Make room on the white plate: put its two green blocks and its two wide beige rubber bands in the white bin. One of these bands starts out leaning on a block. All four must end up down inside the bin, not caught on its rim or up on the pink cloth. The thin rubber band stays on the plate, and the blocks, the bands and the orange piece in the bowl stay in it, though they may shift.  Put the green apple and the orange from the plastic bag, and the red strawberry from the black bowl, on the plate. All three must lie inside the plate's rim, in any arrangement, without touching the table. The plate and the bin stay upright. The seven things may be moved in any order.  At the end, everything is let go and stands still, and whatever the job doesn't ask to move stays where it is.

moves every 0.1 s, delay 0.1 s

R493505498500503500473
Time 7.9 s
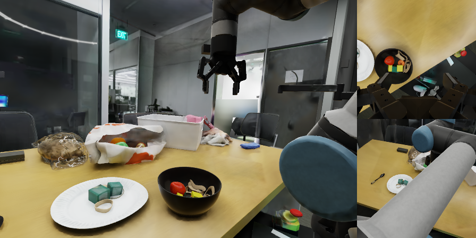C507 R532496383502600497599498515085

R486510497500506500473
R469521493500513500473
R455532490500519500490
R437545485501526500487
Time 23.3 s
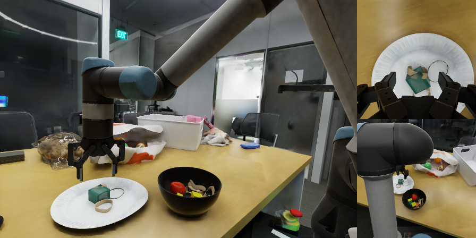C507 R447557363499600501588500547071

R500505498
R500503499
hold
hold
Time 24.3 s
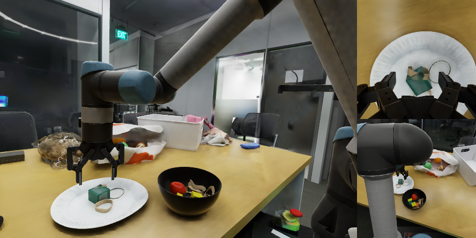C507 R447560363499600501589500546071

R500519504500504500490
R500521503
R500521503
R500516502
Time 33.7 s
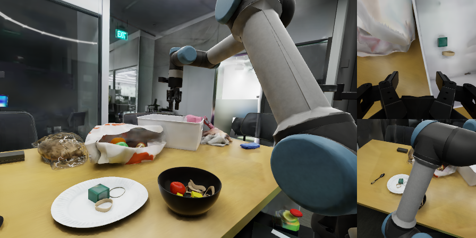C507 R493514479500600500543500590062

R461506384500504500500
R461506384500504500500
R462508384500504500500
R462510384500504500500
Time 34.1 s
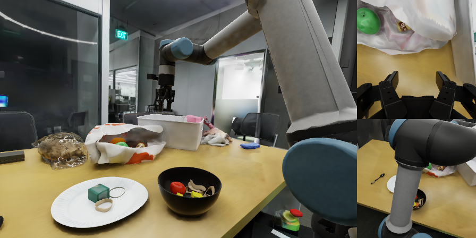C507 R482515448499600500546500589062

R462516385500504500500
R462521386499503500500
R463528387
R463534389
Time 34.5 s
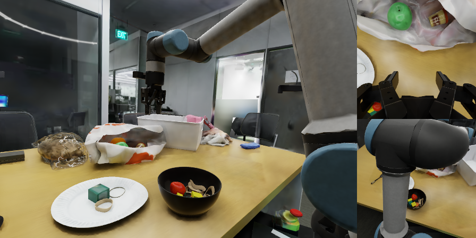C507 R472518421499600500549500587062

R464541390
R464546392
R465550393
R465552394
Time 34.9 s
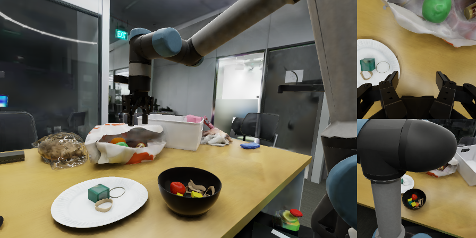C507 R464526398499600500549500587062

R466556395
R467559396
R472566412
R478573427
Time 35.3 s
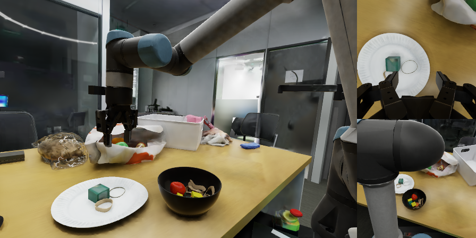C507 R454539371499600500549500587062

R486568450
R493561468
R497544481
R500530490
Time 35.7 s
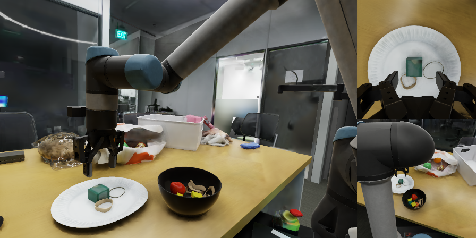C507 R450554360499600500549500587062

R501519494
R502512496
R502509497
R502507498
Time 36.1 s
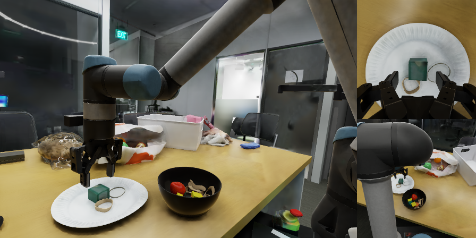C507 R450557359499600500549500587063

R502506498
R502504499
R501503499
hold
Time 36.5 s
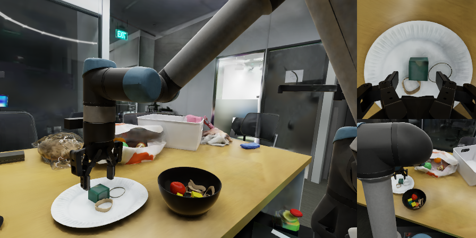C507 R451558358499600500549500587063

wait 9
R499503502
R497508504501499500500
R497514504
R497520505
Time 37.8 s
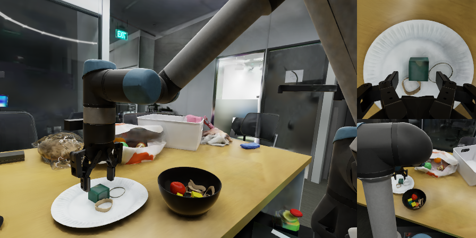C507 R451559358500600500549500587063

R498522504
R499522503
R500518502
R501513501
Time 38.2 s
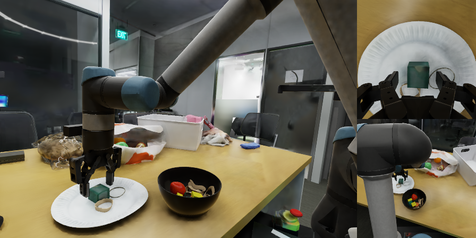C507 R450563359499600500548500588063

R501509501500500499460
R502506501500500499460
R502504501500500499460
R501503500
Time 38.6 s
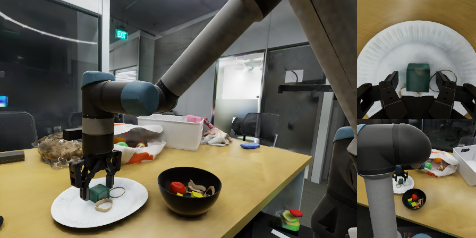C507 R450566359500600501548500588049

R501502500500500500460
R501501500499500500465
R501501500499500500465
R501501500499500500465
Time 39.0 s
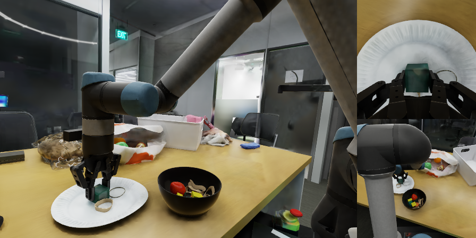C507 R450566359500600501548500588035

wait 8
R501491500
R501481500
R501457500
R500435500
R501411505
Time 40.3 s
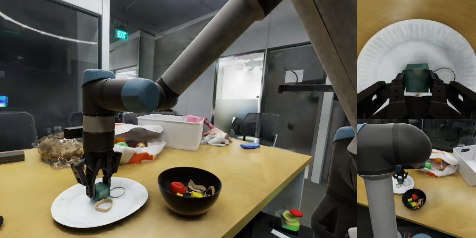C507 R450563359500600500548500588035

R502394509
R508386521
R513383532
R522392550
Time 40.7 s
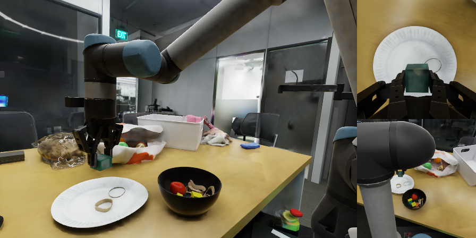C507 R451541361501600500548500588035

R529401565501499501490
R536420581
R542437593501498501490
R546456602
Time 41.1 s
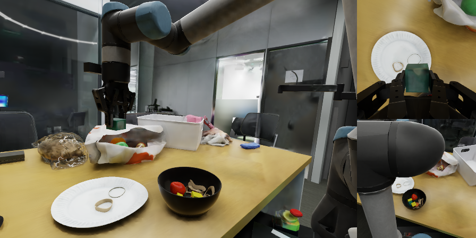C507 R457519376501600500548500588035

R549470608500497501490
R550481611
R551487612
R551491613500498501490
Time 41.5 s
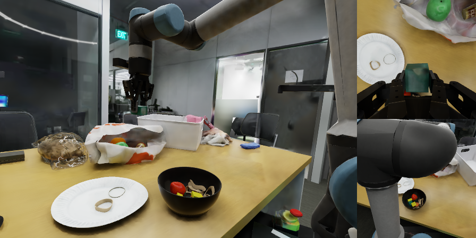C507 R470511404500600500546500589035

R551494613
R551495613500498501490
R551496614500498500490
R552496614500497500490
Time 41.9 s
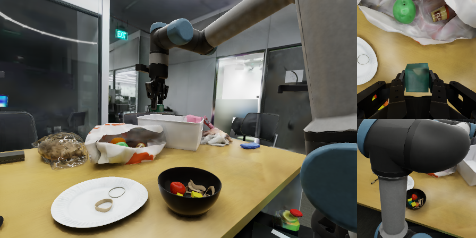C507 R480510428500600500544500590035

R552496614
R552496614
R552496614501498501490
R552497614
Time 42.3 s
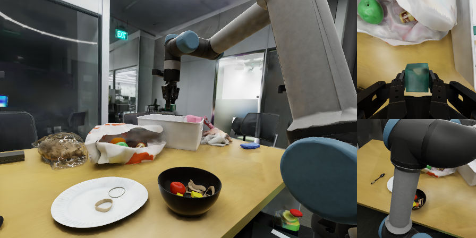C507 R492510455500600499542500591035

R552497614501498501490
R551505612500497500490
R551512611
R544538595
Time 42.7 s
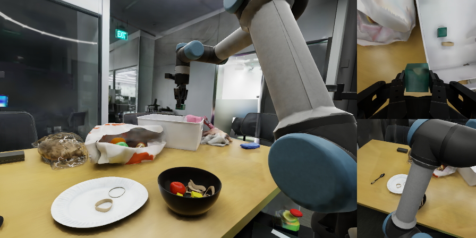C507 R506511486500600500540500591035

R537561580
R526585554
R517601534
R509608519
